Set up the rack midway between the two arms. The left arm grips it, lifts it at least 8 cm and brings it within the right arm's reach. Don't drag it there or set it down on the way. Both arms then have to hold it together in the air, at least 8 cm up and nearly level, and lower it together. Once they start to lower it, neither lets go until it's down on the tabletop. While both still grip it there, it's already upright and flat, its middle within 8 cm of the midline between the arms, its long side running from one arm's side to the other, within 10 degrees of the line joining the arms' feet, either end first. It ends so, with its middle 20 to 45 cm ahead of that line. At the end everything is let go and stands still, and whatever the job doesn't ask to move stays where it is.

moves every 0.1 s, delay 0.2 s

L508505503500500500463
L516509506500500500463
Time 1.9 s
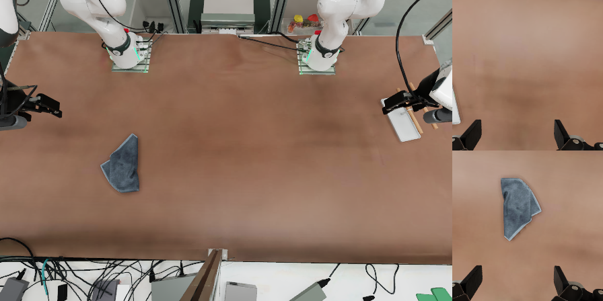C571 R364654328500600508401501488088e361595440 L624652332498600508400499491088e624594444

L534520513500499500463
L550528520500499500478
L565535528500499500492
L573538534
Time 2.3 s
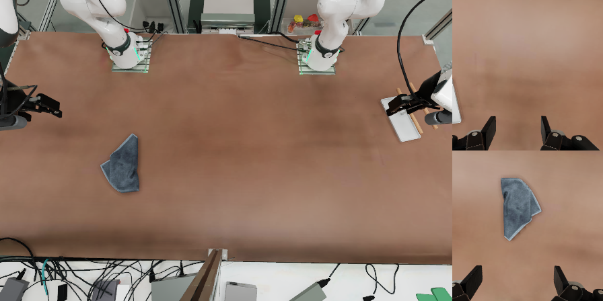C571 R364654328500600508401501488088e361595440 L630656333497600509401498489051e625594445

L576539538500499499500
L575540539
L573540539500499499500
L571541538
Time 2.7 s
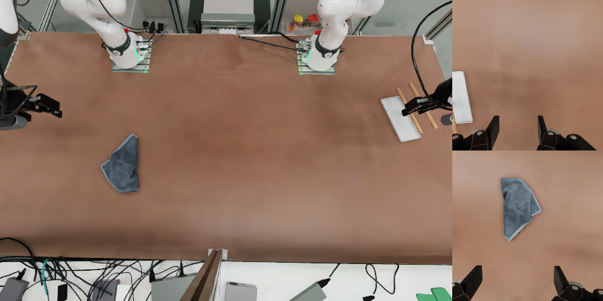C571 R364654328500600508401501488088e361595440 L653669341497599511401498486051e628593449

L571540537500499499500
L571540536
L571540535500499499500
L572540533
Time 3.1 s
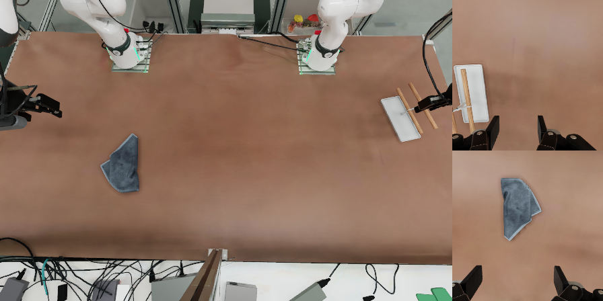C571 R364654328500600508401501488088e361595440 L675682351496599512401498484051e631593451

L573542531501499498500
L574543529
L573546528502499498500
L572549528
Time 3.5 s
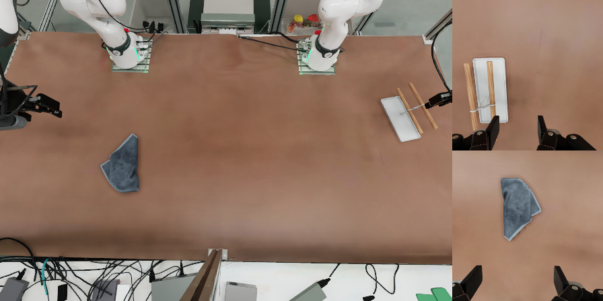C571 R364654328500600508401501488088e361595440 L696694361496599512402498481051e635594449

L561554525
L550559522502500499500
L530552514
L514544507
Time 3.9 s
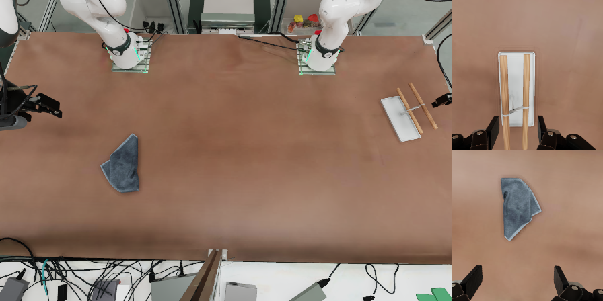C571 R364654328500600508401501488088e361595440 L716709370498599514402501480051e641597442

L504526501
L500511499
L499501499497500501500
L499497499497500502500
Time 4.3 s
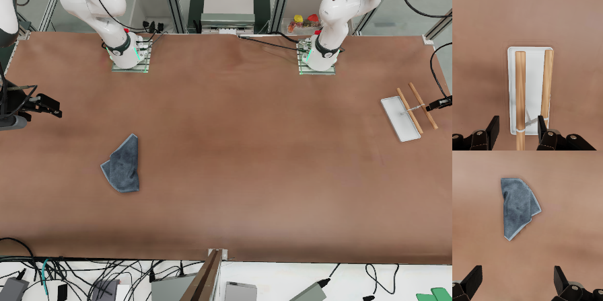C571 R364654328500600508401501488088e361595440 L720721372498599517402502479051e644600436

L499497500
L500497501
L500497501
L499498501
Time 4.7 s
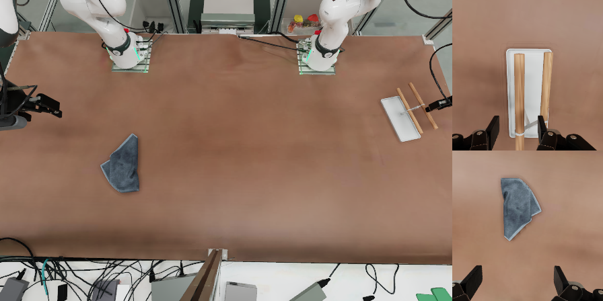C571 R364654328500600508401501488088e361595440 L720721372497599514402500479051e644600436

L498499501
L498501501
L498501501
L498501501
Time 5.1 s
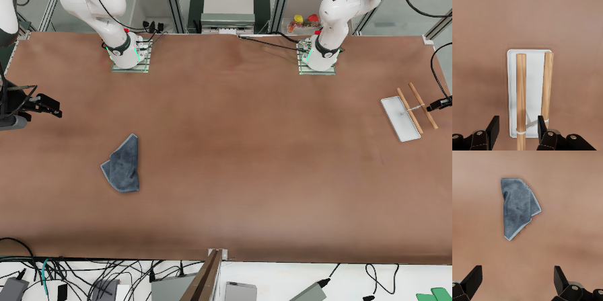C571 R364654328500600508401501488088e361595440 L720720372496599514402499479051e644600436

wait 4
L499508500
L499516501
L499524502
L501529502
L503529501
L505528501
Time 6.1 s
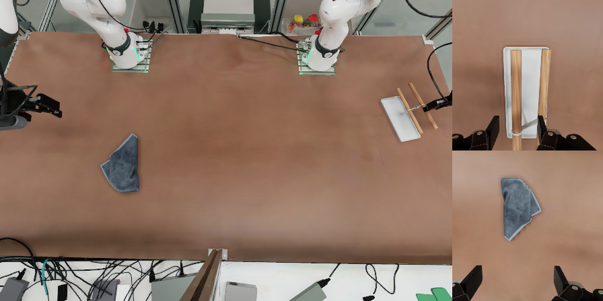C571 R364654328500600508401501488088e361595440 L718724373496599514402499479051e645600436

L506521499
L507514498
L507509497
L507506497
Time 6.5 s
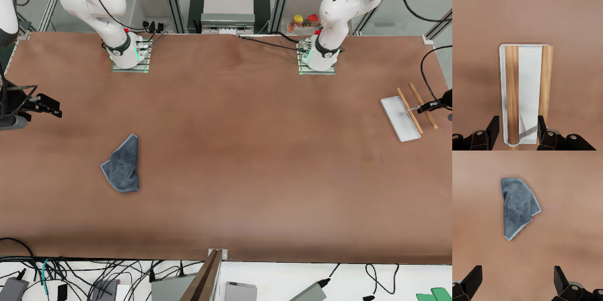C571 R364654328500600508401501488088e361595440 L718729374496599514402499479051e645601434

L507506497
L506506497
L506506497
L505505497
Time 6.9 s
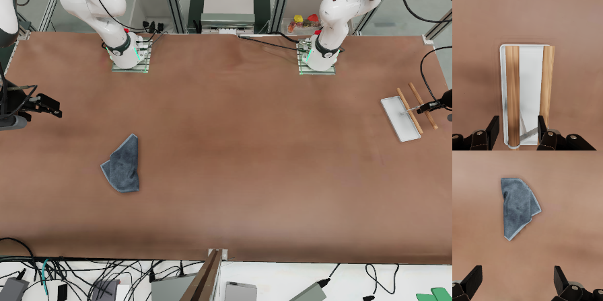C571 R364654328500600508401501488088e361595440 L718730374496599514402499479051e646601434

L504503497
L503500497
L502498497
L501498499
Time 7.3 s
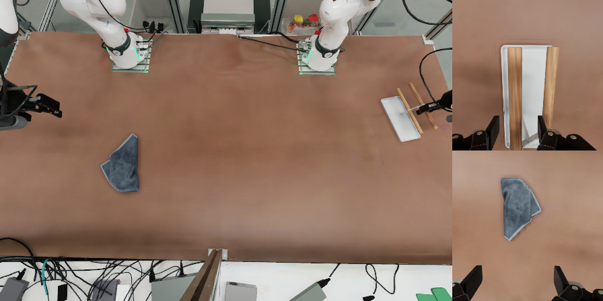C571 R364654328500600508401501488088e361595440 L719731373496599514402499479051e646602433

hold
hold
L499499502
L499499501
